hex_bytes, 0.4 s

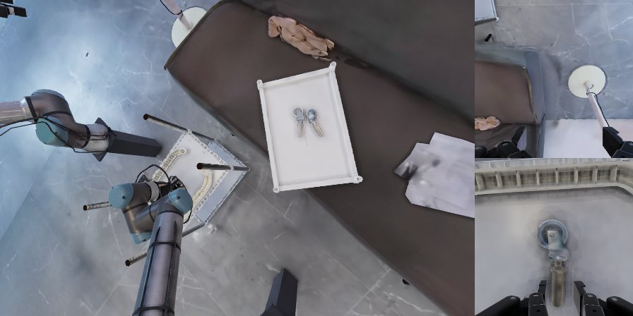R -533 805 -71, 2 100 0, 70 -2 72, 34. L -790 352 490, 31 88 36, -77 1 64, 88. Camera 875, -31 95 7, 95 31 0

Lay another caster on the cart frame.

8F5B4D5368437B9B83896800800800800800800000
